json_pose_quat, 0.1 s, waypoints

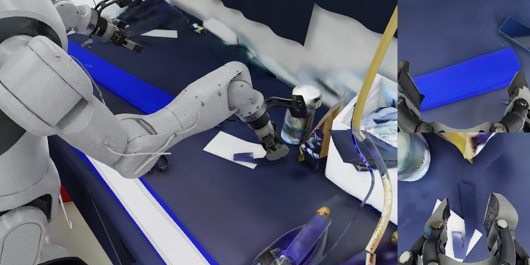R 575 -267 44, 43 -32 -85, -59 -81 0, 50. L 458 247 191, 80 -12 -58, -14 -99 1, 121. Camera -190 -849 865, 50 60 -63, 77 -63 1
{"right": {"position": [0.575, -0.267, 0.044], "rotation": [0.088, 0.913, -0.298, 0.263], "gripper": 0.050}, "left": {"position": [0.458, 0.247, 0.191], "rotation": [0.035, 0.887, -0.062, 0.456], "gripper": 0.121}}

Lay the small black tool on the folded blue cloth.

{"right": {"position": [0.577, -0.265, 0.045], "rotation": [0.088, 0.913, -0.300, 0.262]}}
